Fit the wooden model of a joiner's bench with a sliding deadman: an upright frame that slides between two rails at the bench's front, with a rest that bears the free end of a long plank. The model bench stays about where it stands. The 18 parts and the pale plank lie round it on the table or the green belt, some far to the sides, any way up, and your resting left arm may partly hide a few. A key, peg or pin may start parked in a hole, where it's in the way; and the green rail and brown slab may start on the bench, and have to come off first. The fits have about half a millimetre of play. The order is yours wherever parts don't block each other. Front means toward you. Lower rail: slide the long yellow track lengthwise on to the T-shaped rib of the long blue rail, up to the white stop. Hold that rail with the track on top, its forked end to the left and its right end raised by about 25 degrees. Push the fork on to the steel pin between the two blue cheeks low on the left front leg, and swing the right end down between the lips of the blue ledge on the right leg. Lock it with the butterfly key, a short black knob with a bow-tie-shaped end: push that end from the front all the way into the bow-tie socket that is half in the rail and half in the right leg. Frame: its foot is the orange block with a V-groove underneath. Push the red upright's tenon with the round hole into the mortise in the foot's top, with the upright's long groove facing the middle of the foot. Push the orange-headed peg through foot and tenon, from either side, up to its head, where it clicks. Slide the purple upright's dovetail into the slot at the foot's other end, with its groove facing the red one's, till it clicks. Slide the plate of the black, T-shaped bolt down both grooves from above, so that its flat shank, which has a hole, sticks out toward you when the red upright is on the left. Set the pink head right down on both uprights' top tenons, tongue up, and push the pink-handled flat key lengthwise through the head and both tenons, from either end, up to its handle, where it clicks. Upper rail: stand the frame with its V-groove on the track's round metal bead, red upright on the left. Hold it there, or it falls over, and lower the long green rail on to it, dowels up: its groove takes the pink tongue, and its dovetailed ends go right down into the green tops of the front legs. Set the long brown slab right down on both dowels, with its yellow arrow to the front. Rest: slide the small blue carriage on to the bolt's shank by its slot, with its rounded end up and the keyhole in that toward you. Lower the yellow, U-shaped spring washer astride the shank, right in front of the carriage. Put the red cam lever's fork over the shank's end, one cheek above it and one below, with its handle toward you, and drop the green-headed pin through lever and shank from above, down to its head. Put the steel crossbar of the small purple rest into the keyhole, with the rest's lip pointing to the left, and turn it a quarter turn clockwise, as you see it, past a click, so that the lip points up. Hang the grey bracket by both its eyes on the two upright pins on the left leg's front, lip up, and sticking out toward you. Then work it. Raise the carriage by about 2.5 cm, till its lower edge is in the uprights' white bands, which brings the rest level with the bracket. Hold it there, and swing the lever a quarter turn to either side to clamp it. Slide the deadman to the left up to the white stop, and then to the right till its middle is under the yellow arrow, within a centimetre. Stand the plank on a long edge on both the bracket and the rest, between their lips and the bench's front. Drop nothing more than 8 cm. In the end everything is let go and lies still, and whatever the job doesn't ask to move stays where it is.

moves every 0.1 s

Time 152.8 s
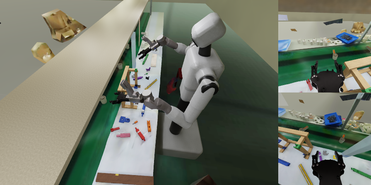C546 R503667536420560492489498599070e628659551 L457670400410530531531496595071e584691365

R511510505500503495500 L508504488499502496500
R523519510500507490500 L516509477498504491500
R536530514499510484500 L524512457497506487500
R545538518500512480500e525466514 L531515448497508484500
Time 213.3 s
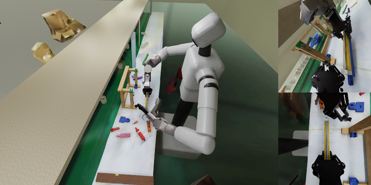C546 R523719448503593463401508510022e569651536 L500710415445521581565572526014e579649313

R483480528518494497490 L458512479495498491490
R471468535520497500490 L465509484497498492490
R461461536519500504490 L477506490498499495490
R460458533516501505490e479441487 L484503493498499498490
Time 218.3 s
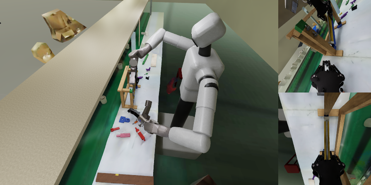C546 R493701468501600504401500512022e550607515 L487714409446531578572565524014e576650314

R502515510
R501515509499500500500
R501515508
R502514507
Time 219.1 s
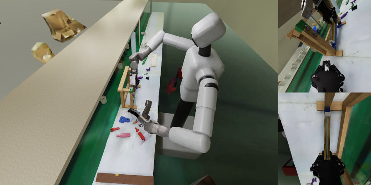C546 R494710472501600502401500512022e550612518 L487714409446531578572565524014e576650314

R500506503
R501508503
R501508503
R500506503499500500500
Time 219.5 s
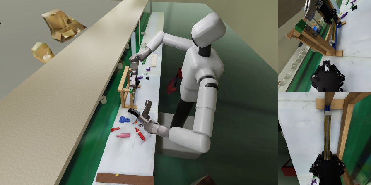C546 R494713473500600502401500512022e550613519 L487714409446531578572565524014e576650314

R500503502
hold
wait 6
R500502500
R500504501
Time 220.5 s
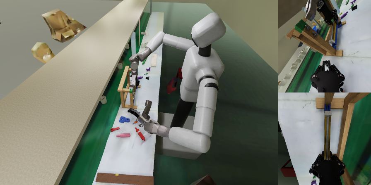C546 R494713473500600501401500512022e551614519 L487714409446531578572565524014e576650314

R500506501
R500506501
R500506501
R500506501
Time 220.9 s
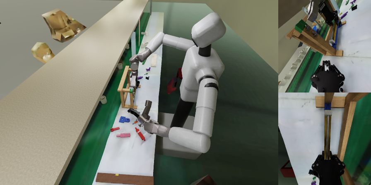C546 R494716474501600501401500512022e550615519 L487714409446531578572565524014e576650314

R500507501
R500507501
R500506501
R500506501
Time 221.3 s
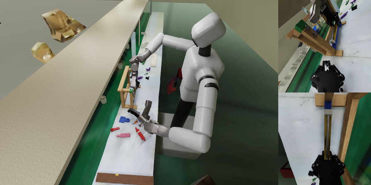C546 R494718474501600501401500512022e550617519 L487714409446531578572565524014e576650314

R500507500
R500507500
R499506501
R499506501
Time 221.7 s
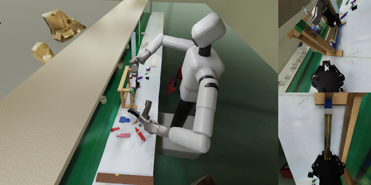C546 R494720474501600501401501512022e550618519 L487714409446531578572565524014e576650314

R500507500
R500507500
R500507500
R500500500
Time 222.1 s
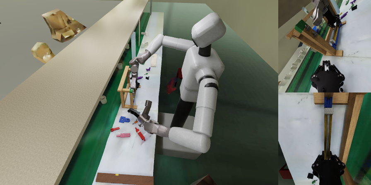C546 R494721474501600501401501512022e550619519 L487714409446531578572565524014e576650314

hold
hold
hold
R501500500500500500514
R501500500500500500511
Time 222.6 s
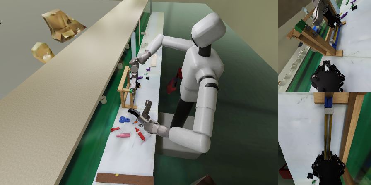C546 R494721474500600501401500512029e550619519 L487714409446531578572565524014e576650314

R500500500500500500507
hold
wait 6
R500490500 L512498508497501495490
R501481500 L524497516493501491490
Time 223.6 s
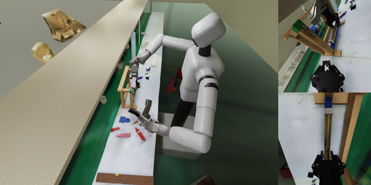C546 R494719474500600501401500512032e550617519 L490715410447537577575563522014e576648314

R500474499 L541491528490502486490
R501471499 L553490535488503482490
R504469500499499501500 L554487544487506485490
R507470502499499502500 L550489547486508489490
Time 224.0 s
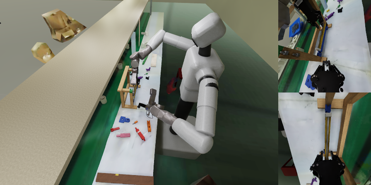C546 R496708475500600501401499511032e553610522 L509714423462562568588547507014e574646313

R512462504499499503500 L540492555486512498490
R515455504499498503500 L532496561485516506490
R517446507499497505500 L519501559488518513490
R519441510499497507500e530473530 L510503556490520518490
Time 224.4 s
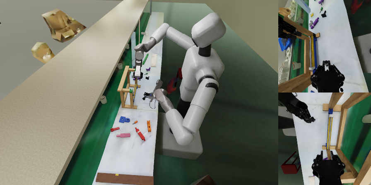C546 R502690478494600500401494509032e561600532 L519713446467572562580556477013e561655326

R520443520498494511500e543478541 L503509548490519519490
R520449528497492514500 L502509547491519519490
R518467543496490520500 L499510544491519520490
R516483552496487524500 L496511542492519521490
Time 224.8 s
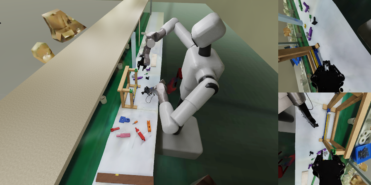C546 R508673492470595495405470495032e584598550 L519717464463569562551571451013e548658343

R515509554496488522500 L495511540492519521490
R508525551495489521500 L495512539492518521490
R503544539495493514500e558551518 L495511538492517520490
R498555529496496509500e531536507 L495511535492516519490
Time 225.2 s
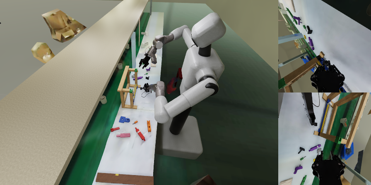C546 R508683510446582484419443483032e611614563 L516721480458564564513574435014e540657357

R501539514498498503500 L497506520496510511490
R505518506 L500503506499503503490
hold
hold
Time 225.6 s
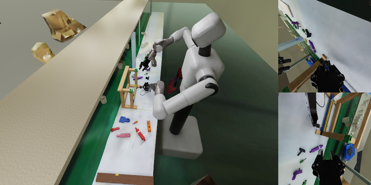C546 R509690512445582483420443483032e613618563 L516722483458563565505574432014e538656362

hold
Re502511500
Re504519500
R503504500e505522500
R506508499e504522499
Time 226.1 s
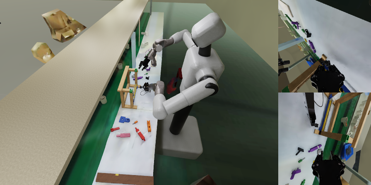C546 R507688512444581483421441483032e615624563 L516722483458563565505573432014e538656362

R505507499e504524498
R505507499e504527497
R505508497e505534495
R505508498e505540492
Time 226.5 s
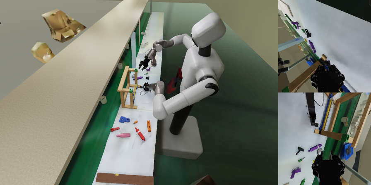C546 R507688513444581484421442482032e616633562 L516722483458563565505573432014e538656362

R505508498e505531493
R504507497
R502503498
hold
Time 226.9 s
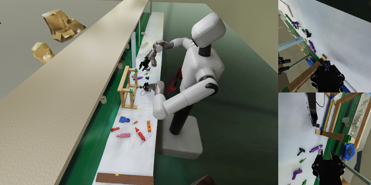C546 R509690512445582483420443483032e617640561 L516722483458563565505573432014e538656362

hold
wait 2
R494524505500499502500 L498502509498504505490
R487549510499498504500 L497504518496508510490
R492557510499498501500 L492503516497507508490
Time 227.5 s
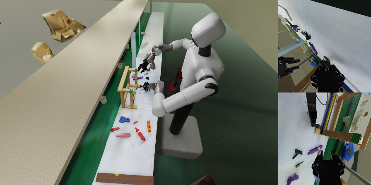C546 R504701515441579481423439481032e617643560 L515723488458562566495571430014e537655366

R495547508 L486502509498504504490
R495530505499500500500 L485500503
R496521503 L489498501
R499510501 L494498501
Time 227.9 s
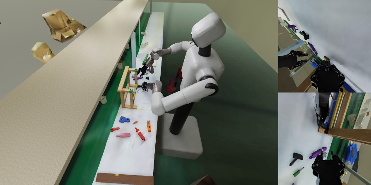C546 R503712517441579480424438481032e617648558 L511724489458562566491570429014e536654368

R501504499 L496498501
L498498501
L499498501
L499498501
L499498501
L499498501
hold
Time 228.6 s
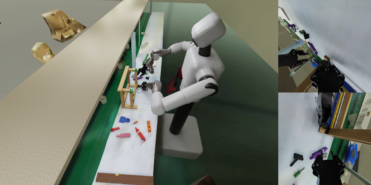C546 R503713517441579480423438481032e617648558 L510723489458561566491570429014e536654368

hold
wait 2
L498499500501499500509
L497499500
L496500499
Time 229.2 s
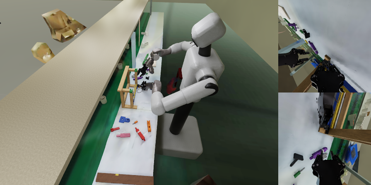C546 R503713517441579480423438481032e617648558 L509722490457561567491571430014e536654368

L497501499
L497501499
L497501499
L497501499
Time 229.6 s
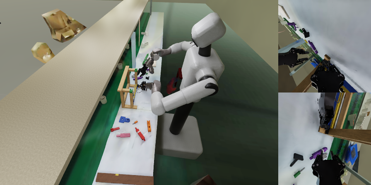C546 R503713517441579480423438481032e617648558 L508723490457561567492571430014e536654368

L497500500
L495500500
L493500500
L492501500
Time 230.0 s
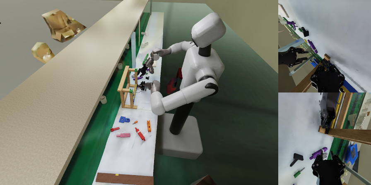C546 R503713517441579480423438481032e617648558 L507723490457561567492571430014e536654368

L492501501
L494501500
L496501500
L497500500
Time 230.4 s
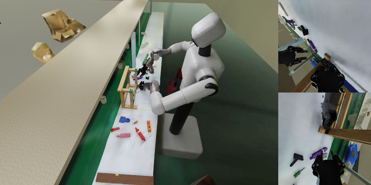C546 R503713517441579480423438481032e617648558 L505723490457561567492571430014e536654369

L497500500
L497500499
L497500499
L498500499
L498500499
L498500499
L498500499
L498500499
L498500499
L498500499
L498500499
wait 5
L498500499
L497500500
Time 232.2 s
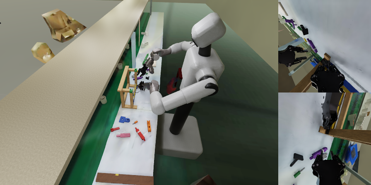C546 R503713517441579480423438481032e617648558 L504723490457561567492571430014e536654369

L497500500
hold
hold
hold
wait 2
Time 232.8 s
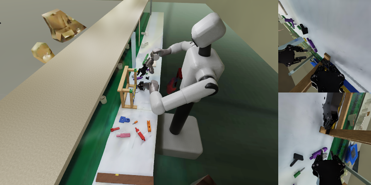C546 R503713517441579480423438481032e617648558 L503723490457561567492571430014e536654369

L500500500500500500514
L500500500500500500511
L502500501500500500507
L503500501
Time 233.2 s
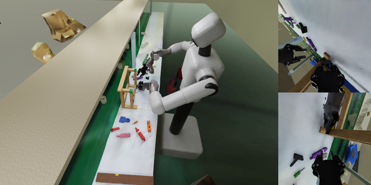C546 R503713517441579480423438481032e617648558 L502723490456561566492571430024e536654369

L503500501
L504500502
L504500502
L504500502
L504500502
L504500502
L503500501
hold
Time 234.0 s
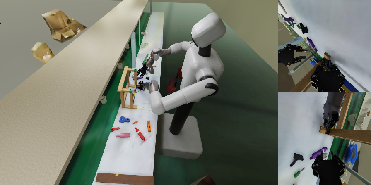C546 R503713517441579480423438481032e617648558 L503723490456561566492571430024e536653369

hold
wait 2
L505495493
L509488486
L510485480500499499500
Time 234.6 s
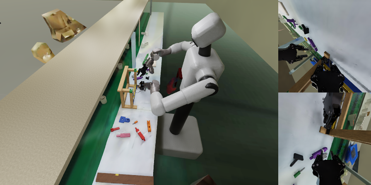C546 R503713517441579480423438481032e617648558 L505720486457561566493571430024e536652365

L510484478
L508489474502496494512
L505493470503494490512
L504494458504490485508
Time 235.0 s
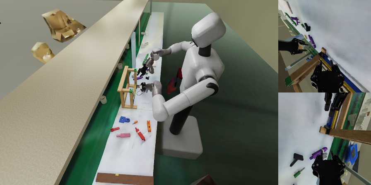C546 R503713517441579480423438481032e617648558 L508716477458563566502573431034e537650355

L506493448505487482500
L507493440506485480500
L508492437506485478500
L508493435506485477500
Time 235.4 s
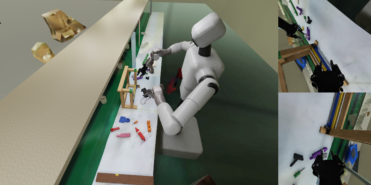C546 R503713517441579480423438481032e617648558 L513714451467571563542570442035e550646331

L507493434507484478500
L506496433506483478500
L506499433506484478500
L506501433506484478500
